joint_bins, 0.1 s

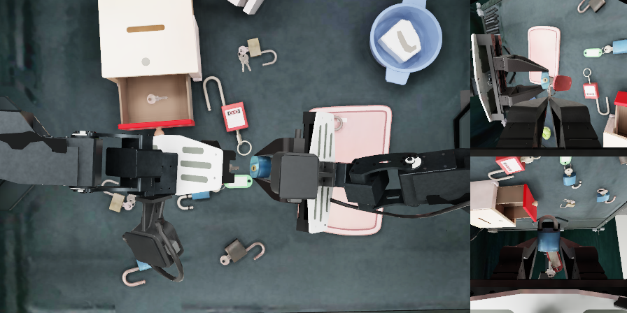R joints 6 -9 31 -31 19 37, -32 -18 186, 5 79 -61, -100 7 0, 29. L joints -3 -10 14 0 49 91, -22 35 236, -4 -60 -80, 5 79 -60, 1. Camera -2 16 869, -2 0 -100, -1 -100 0

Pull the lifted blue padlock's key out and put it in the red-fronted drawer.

128 128 128 128 128 128 0 128 128 128 128 128 128 0
